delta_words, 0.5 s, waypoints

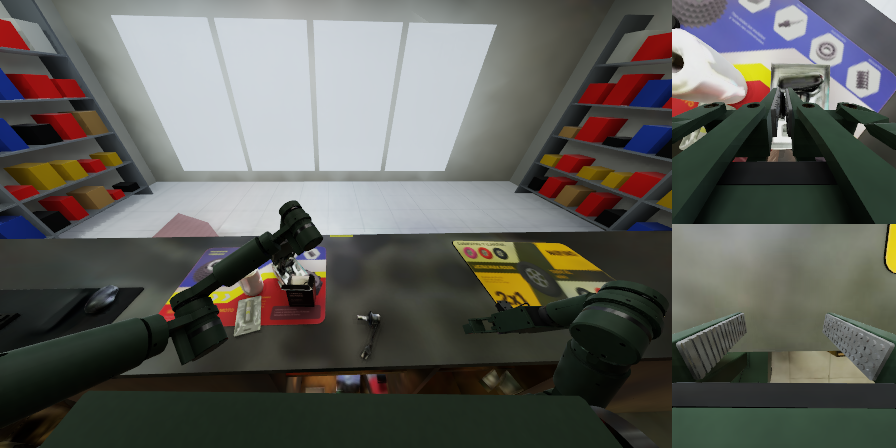R 435 575 268, -1 95 32, 100 1 1, 85. L -207 557 502, -29 91 31, 76 2 65, 7. Base. Camera 661, 1 59 81, 100 -1 0

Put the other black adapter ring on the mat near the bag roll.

R right 0 L right 1 up 16 away 1 tipaway 0 close 4 B500500500
